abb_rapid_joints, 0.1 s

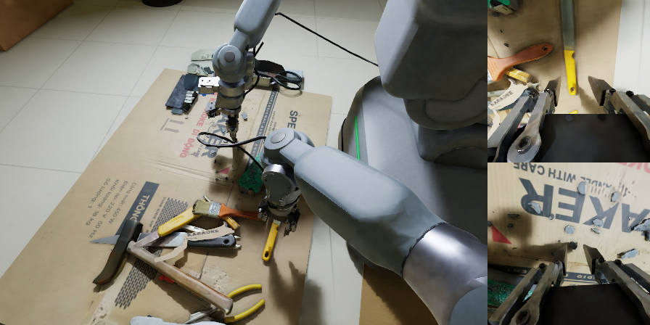R joints -7 66 -76 75 129 -28 55, 390 -110 28, 1 -9 -100, 17 -98 9, 30. L joints 60 -37 24 -108 39 35 61, 212 229 62, 0 0 -100, -97 23 1, 47. Camera 238 538 729, 11 -60 -79, -98 -18 0
T_ROB_R: MoveAbsJ [-6.9,65.7,-75.8,75.4,128.9,-27.9,54.5], vmax, fine, tool0;
T_ROB_R: g_MoveTo 29.7;
T_ROB_L: MoveAbsJ [59.7,-36.9,23.9,-108.1,39.2,34.5,61.4], vmax, fine, tool0;
T_ROB_L: g_MoveTo 47.2;

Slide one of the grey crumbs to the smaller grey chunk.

T_ROB_R: MoveAbsJ [-7.6,66.1,-76.2,75.0,128.3,-27.4,54.3], vmax, fine, tool0;
T_ROB_R: g_MoveTo 29.2;
T_ROB_L: g_MoveTo 46.2;
